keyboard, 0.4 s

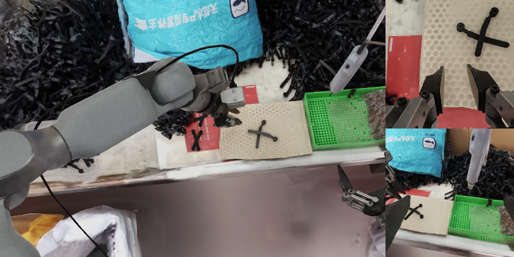R 339 911 319, -26 26 93, 96 -1 27, 100. L 111 1087 488, 50 86 13, 18 4 -98, 25. Camera 1143, 0 92 39, 100 0 0

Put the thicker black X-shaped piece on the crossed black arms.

L> a33 f2 w18 q15 j3 z6
